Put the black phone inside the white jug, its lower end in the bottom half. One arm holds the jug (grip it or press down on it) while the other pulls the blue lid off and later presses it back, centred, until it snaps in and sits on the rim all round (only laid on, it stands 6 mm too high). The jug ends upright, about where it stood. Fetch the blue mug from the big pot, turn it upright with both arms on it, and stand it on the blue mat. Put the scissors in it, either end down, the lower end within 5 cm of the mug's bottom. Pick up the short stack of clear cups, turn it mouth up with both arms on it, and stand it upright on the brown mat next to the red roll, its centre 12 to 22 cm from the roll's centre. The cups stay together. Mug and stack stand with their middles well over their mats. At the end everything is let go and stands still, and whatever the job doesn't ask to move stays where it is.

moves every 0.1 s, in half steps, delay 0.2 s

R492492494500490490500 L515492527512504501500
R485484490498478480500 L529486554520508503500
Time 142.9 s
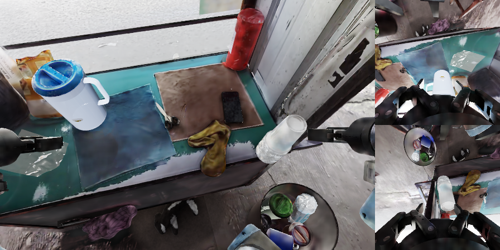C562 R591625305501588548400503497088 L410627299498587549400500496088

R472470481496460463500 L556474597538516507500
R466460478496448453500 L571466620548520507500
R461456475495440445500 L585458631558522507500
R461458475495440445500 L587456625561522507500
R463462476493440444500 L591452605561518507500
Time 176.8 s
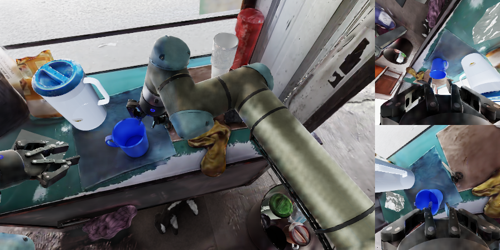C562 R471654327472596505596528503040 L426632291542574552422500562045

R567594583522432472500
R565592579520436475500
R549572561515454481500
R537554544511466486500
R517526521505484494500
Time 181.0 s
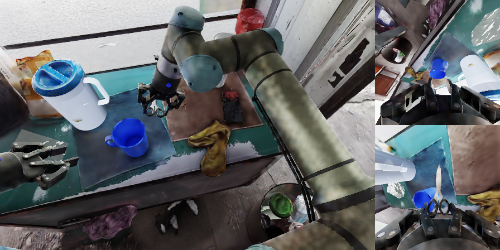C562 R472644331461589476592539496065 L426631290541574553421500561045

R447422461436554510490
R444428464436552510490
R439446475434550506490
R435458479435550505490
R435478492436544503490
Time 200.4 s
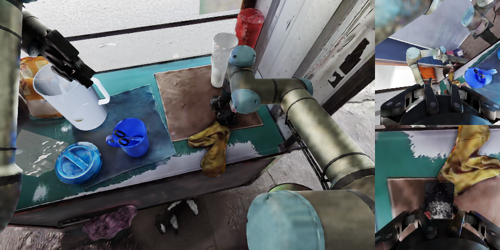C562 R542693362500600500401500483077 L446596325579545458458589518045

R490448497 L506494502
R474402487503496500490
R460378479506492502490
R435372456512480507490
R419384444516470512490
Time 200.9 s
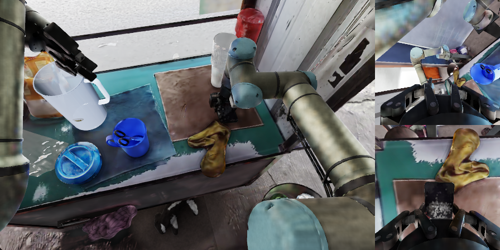C562 R538680360499600501402500481077 L448595326580542458463591519045

R406396429519462515490
R405398427520462513490
R403402423520462513490
R401402425522462515490
R401404425520460516490
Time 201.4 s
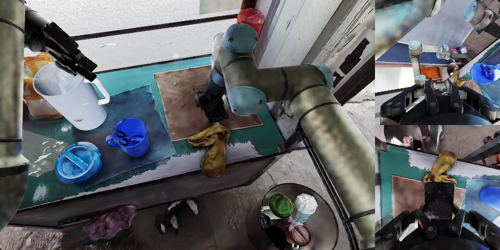C562 R518656345488598513410495456077 L448594326580542458463591519045

R403404423522460515490
R403402423522460515490
R403402423522460515490
R401402425520460516490
R401402425520460516490
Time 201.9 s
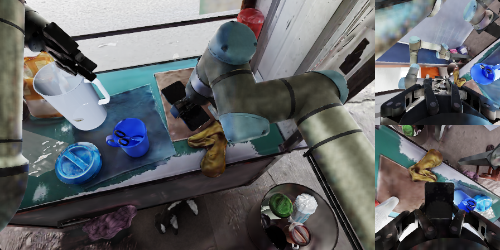C562 R496634328471593522429494430077 L448594326580542458463591519045

R410410429519466515490
R420418437519468512490
R442438454514478508490
R458454467511482506490
R480476484505492504490
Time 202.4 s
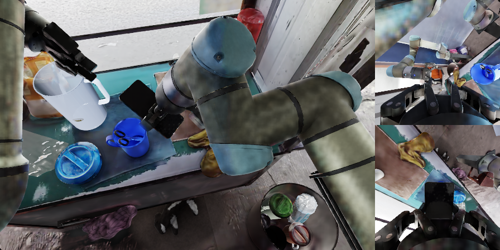C562 R477615312455586524451499413077 L448594326580542458463591519045

R491488493
R500496500
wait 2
L515512491
L532524482
L559538467
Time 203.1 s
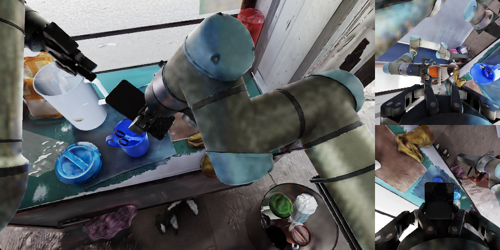C562 R475613311453585524454500411077 L448595326580542458463591519045

L574544461
L567538464
L552528472
L524512489
L512506494
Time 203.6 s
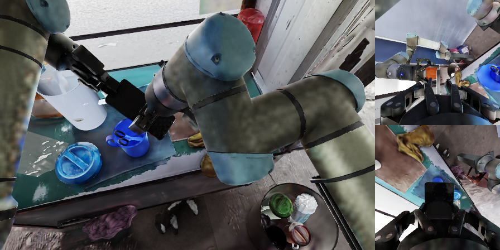C562 R475613311453585524454500411077 L461603318580542458463591519045

hold
hold
hold
L499500502500500500460
L499500502500500500460
L499500502500500500460
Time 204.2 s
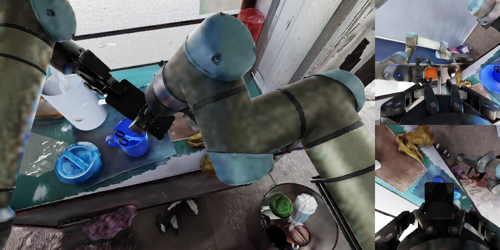C562 R475613311453585524454500411077 L463604318580542458463591519042

L499500502500500500473
L499500502500500500487
L499500502500500500489
L500502500500500500489
L500502500500500500489
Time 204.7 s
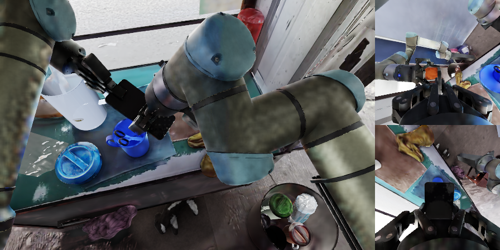C562 R475613311453585525454500411077 L463603318580542458463591519011

R500500500500500500514 L500500500
R500498500500500500511
R513474493500500500511
R527448485500500500508
R522412520500494503500
R505396558499488504500
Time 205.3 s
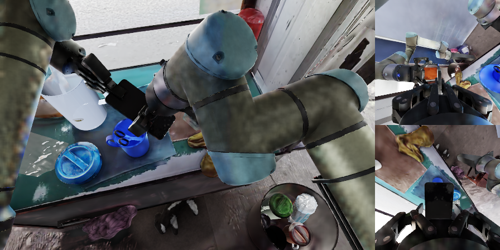C562 R477609310453585524454500411087 L463603318580542458463591519011

R473410611499482507500 L475484509500500503490
R453434631500480510500 L454470517
R432466648500476513500 L456430485507500523490
R426478648500474513500 L475404445513502541490
R418516639502472514500 L486384415522498563490
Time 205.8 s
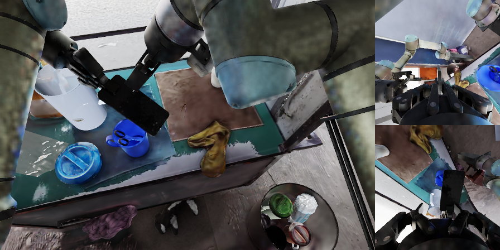C562 R469590335444581517468497405087 L456596317577549459456587521011

R412544632502470517500 L479388417526494567490
R413592597502470520500 L452416454531480570490
R415616576505472519500 L429440487535474568490
R426646536504476518500 L397478541537464563490
R430652518505478517500 L382496565539460557490
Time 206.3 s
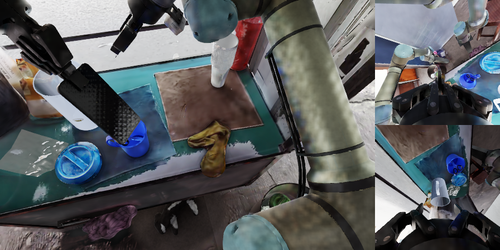C562 R451605358431572505490497401087 L446577307543588481416547528011

R442648500502482514500 L371518592538458545490
R450636496503484512500 L372528598537460537490
R464602494501488508500 L376538606533464529490
R474578495502490507500 L377540607533464526490
R486538499 L388538600530468521490
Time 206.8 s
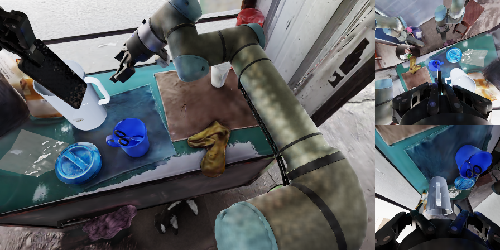C562 R440633359424565498502499400087 L421581325515598514401514510011

R493520499 L395536591526470518490
R497504500 L425528566520478513490
R498504499 L444520548515484510490
R498504499 L475508521506494505490
R498504499 L488502509
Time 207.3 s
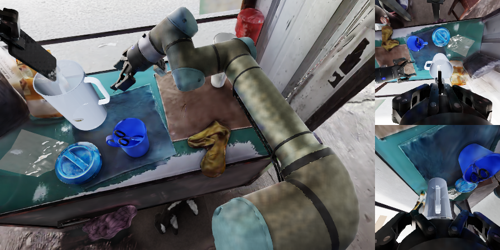C562 R438637359423564497504500400087 L401589344497594533400500490011

hold
hold
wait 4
L498526506496500499490
L494552511493500499490
L492588517487500497490
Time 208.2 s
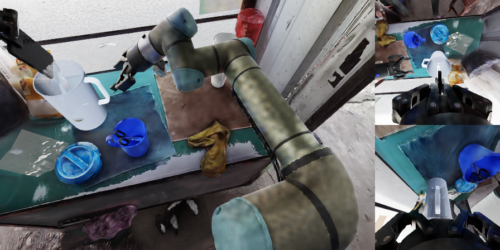C562 R438637358423564496505500400087 L399591345496594533401500489011

L491602518484498498490
L491612521481498498490
L490612523480498500490
L489612524480500502490
L490612525480500502490
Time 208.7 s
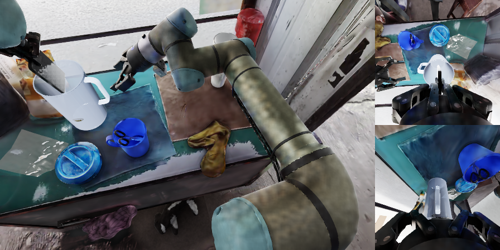C562 R438637358423564496505500400087 L398612349497598522401499489011

L491612524479500504490
L491610524479498504490
L490604520481498505490
L489598517485498503490
L491588511489500504490
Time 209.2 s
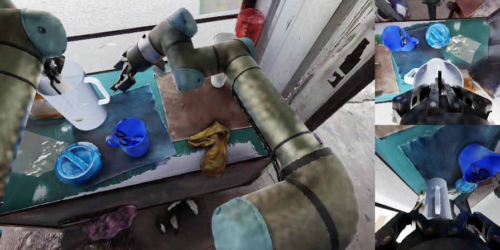C562 R438637358423564496505500400087 L396636355494600506401495489011

L489582507492500504490
L489566504495500503490
L492556504
L495532503
L497516500
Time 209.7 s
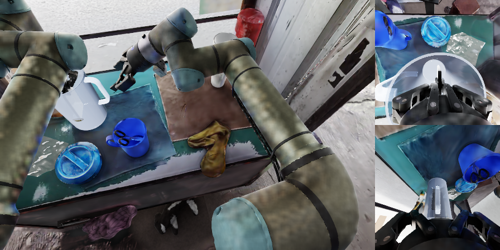C562 R438637358423564496505500400087 L394653357492600500401492489011

hold
hold
hold
L498498499499500502515
L498498499499500502515
L500472500499500502516
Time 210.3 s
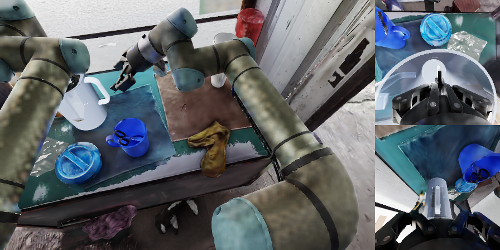C562 R438637358423564496505500400087 L394655357492600500401492489011

L502446501500500500506
L502398501
L500372500
L501350498
L502348494498498499500
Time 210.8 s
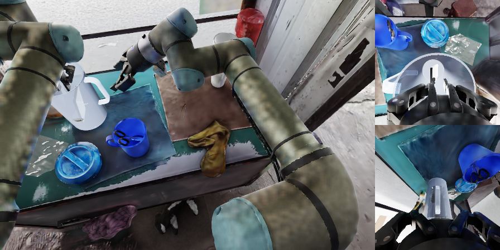C562 R438637358423564496505500400087 L394640357491600500401491489026

L510390442500482497500
L517432394501468496500
L522480349502456497500
L523488348504456498500
L524532353502452497500
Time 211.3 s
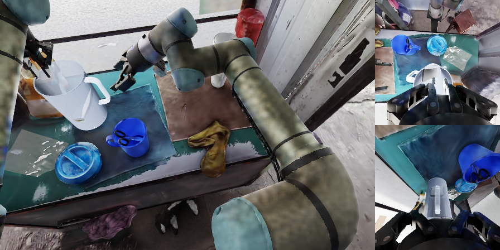C562 R438637358423564496505500400087 L396618342493600499404493473026

L522560365504450495500
L516606398504450495500
L512626423504452495500
L508644445502454497500
L509644446502454497500
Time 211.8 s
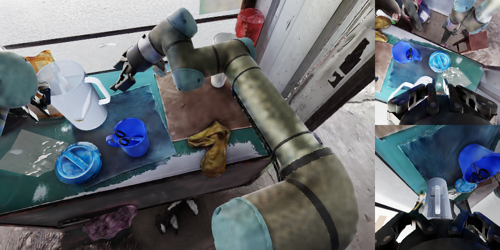C562 R438637358423564496505500400087 L400634315496600499421496439026

L509632453502460497500
L508620458502464497500
L505586471502474497500
L503564477501480498500
L503528490501490498500
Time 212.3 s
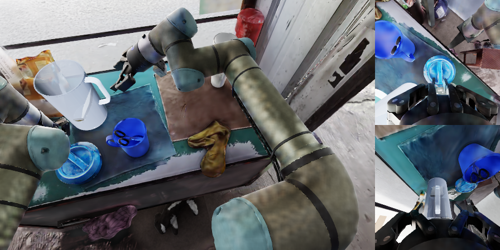C562 R438637358423564496505500400087 L401663304499600500443499418026

L501512493
hold
hold
hold
R482516501500500500462 L501524498500500500519
R463532499500500500462 L501550498500500500519
